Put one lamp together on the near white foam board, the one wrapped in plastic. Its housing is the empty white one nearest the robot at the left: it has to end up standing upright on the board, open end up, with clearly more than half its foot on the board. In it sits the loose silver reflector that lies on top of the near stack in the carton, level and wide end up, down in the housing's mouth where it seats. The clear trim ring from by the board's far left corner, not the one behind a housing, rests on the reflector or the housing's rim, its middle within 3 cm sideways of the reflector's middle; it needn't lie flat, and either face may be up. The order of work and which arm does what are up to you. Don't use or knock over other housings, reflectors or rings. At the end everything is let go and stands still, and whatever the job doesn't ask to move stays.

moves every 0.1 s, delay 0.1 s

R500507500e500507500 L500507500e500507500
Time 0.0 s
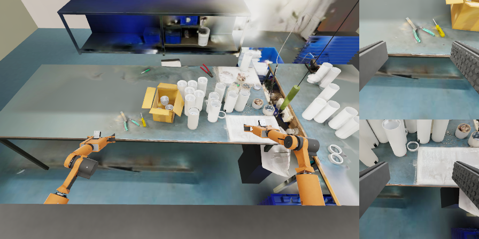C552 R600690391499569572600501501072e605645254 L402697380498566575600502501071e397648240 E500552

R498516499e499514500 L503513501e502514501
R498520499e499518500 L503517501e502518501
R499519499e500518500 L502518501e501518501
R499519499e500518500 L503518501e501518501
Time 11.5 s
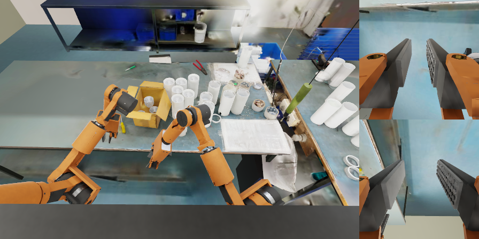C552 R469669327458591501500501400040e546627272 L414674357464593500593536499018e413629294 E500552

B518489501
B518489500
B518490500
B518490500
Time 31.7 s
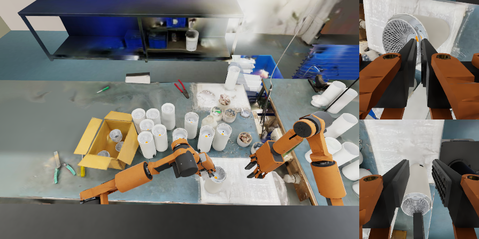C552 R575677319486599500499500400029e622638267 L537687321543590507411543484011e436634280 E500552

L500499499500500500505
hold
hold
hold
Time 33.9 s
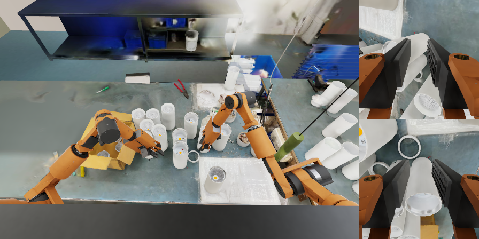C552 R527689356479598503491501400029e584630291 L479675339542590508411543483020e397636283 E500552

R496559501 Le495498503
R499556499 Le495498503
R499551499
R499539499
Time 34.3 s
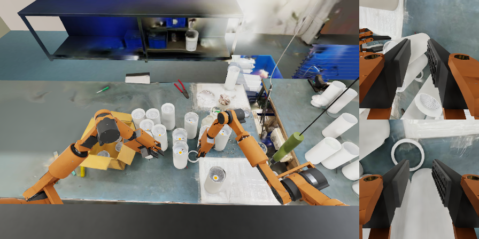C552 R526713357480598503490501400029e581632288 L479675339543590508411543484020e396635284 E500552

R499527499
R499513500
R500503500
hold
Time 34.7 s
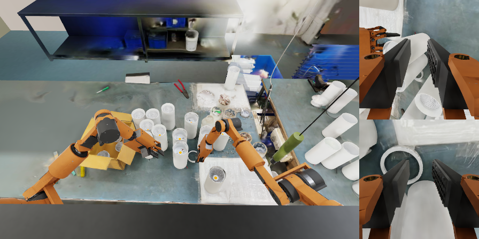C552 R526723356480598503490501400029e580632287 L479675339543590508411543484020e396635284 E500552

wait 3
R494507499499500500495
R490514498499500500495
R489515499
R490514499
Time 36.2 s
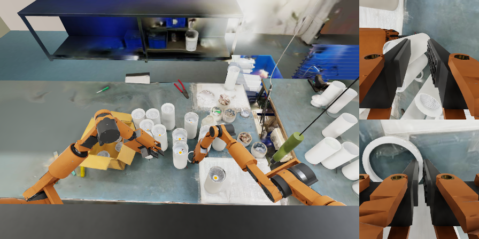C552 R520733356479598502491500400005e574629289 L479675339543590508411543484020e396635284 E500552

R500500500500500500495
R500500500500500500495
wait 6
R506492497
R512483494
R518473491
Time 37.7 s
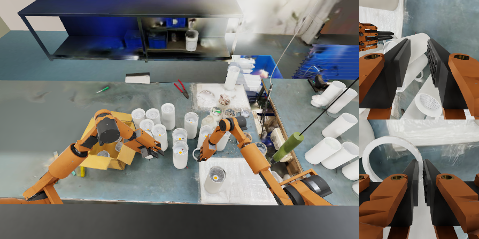C552 R528713352479598502491500400005e584635284 L479675339543590508411543484020e396635284 E500552

R500439500
R501439498
R503439496e492491512
R511461475500498499495e499505492
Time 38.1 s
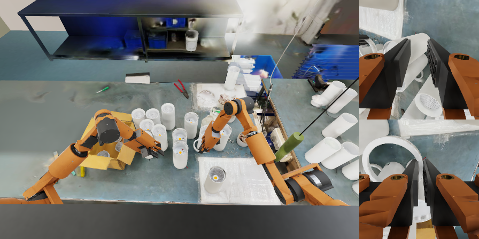C552 R528687351479598502491500400005e584633287 L479675339543590508411543484020e396635284 E500552

R520482455500497499495
R524499444499497500495
R525506444500497500495
R524508446500497500495
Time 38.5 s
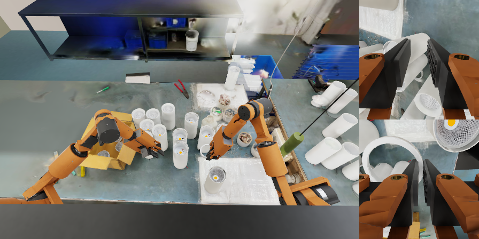C552 R535678334480598502495501400005e588638279 L479675339543590508411543484020e396635284 E500552

R522507450499497500495
R516506462e510512468
R511504474500498500495e505508475
R505502487
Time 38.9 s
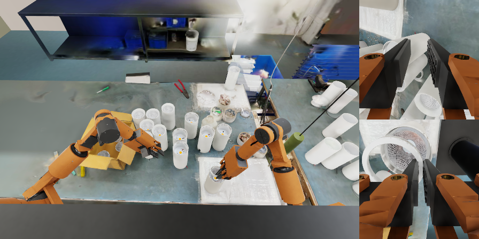C552 R543681315480598500499500400005e596644264 L479675339543590508411543484020e396635284 E500552

R502501496
hold
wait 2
R500506501
R501511503
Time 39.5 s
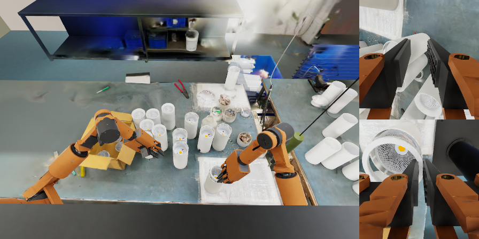C552 R544682313479598500500500400005e596645261 L479675339543590508411543484020e396635284 E500552

R502511502
R502510501
R501509500
R500508500
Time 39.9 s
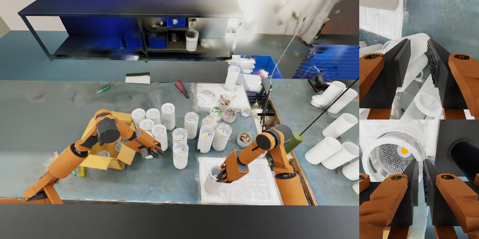C552 R544685314479598501500500400005e597645260 L479675339543590508411543484020e396635284 E500552

R500504500500501500515
R500501500500501500515
R500500500500500500514
R500499500500500500505
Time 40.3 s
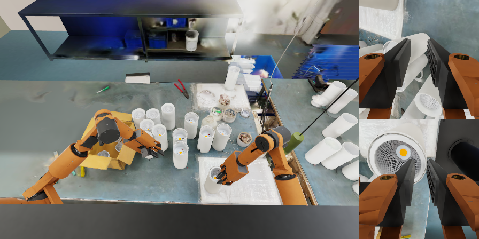C552 R544687314479598500500500400016e597645259 L479675339543590508411543484020e396635284 E500552

hold
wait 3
R502487500
R503474500
R520471506
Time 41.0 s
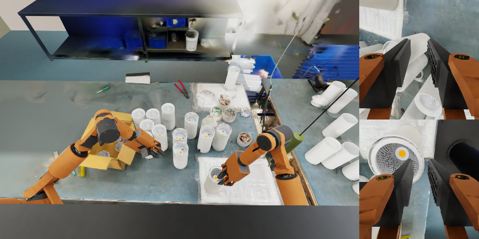C552 R545683313480598500499500400018e598645260 L479675339543590508411543484020e396635284 E500552

R537474510
R547484513
R548493513
R538497510
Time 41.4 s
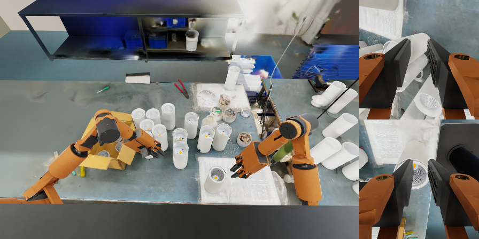C552 R560674318479598501499501400018e605642266 L479675339543590508411543484020e396635284 E500552

R528498507e513498500
R514499504e503500500
R503500501
hold
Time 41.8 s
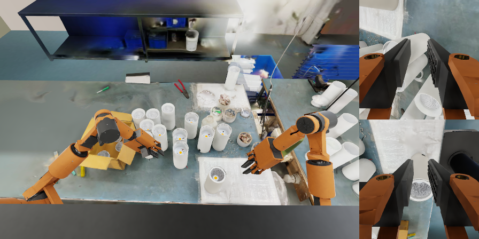C552 R570673321479598501499501400018e611641266 L479675339543590508411543484020e396635284 E500552

hold
hold
hold
hold
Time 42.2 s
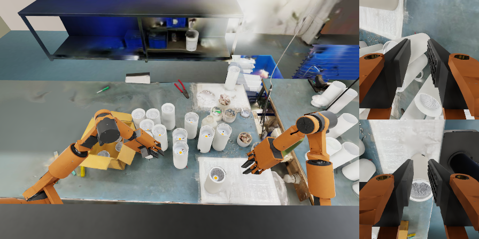C552 R570673320479598501499501400018e611641266 L479675339543590508411543484020e396635284 E500552

hold
hold
hold
hold
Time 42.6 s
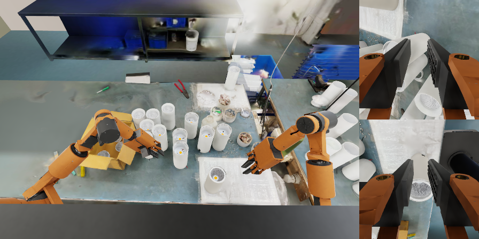C552 R570673320479598501499501400018e611641266 L479675339543590508411543484020e396635284 E500552

hold
hold
hold
hold
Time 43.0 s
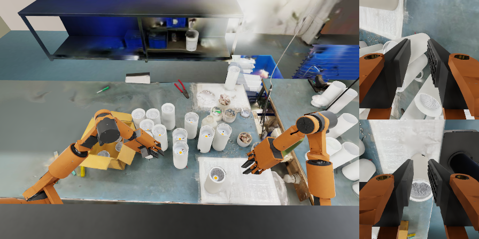C552 R570673320479598501499501400018e611641266 L479675339543590508411543484020e396635284 E500552

done
